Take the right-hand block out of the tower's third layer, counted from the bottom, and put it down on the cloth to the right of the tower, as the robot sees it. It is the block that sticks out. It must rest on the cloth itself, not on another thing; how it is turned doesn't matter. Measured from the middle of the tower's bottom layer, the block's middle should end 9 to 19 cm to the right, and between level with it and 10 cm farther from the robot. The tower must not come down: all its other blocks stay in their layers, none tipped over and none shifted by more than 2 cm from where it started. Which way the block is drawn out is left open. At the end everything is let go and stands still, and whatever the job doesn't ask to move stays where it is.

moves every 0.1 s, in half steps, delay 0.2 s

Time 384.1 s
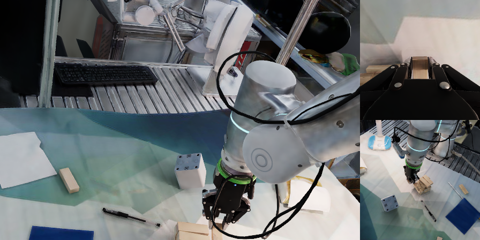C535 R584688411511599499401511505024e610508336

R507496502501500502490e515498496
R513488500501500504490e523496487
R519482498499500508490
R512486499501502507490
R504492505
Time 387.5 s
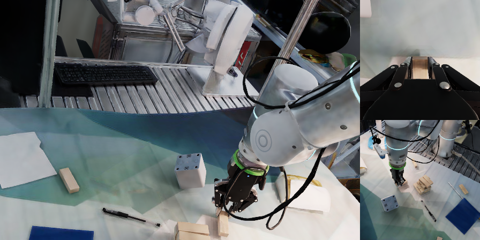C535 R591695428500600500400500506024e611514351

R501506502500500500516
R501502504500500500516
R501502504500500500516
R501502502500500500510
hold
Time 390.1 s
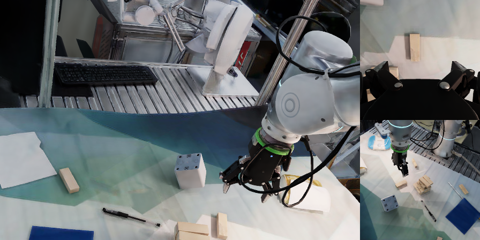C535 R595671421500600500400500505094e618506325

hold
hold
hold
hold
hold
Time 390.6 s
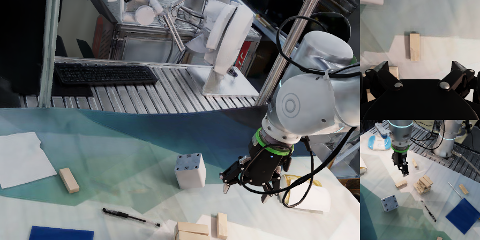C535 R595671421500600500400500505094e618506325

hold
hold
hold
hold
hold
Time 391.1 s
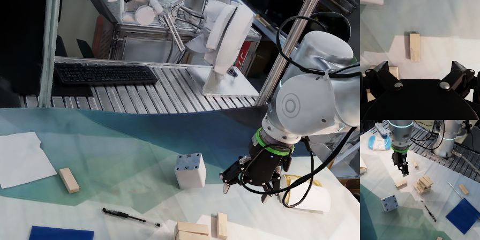C535 R595671421500600500400500505094e618506325

hold
hold
hold
hold
hold
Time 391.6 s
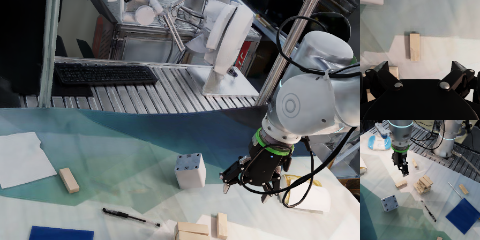C535 R595671421500600500400500505094e618506325

done
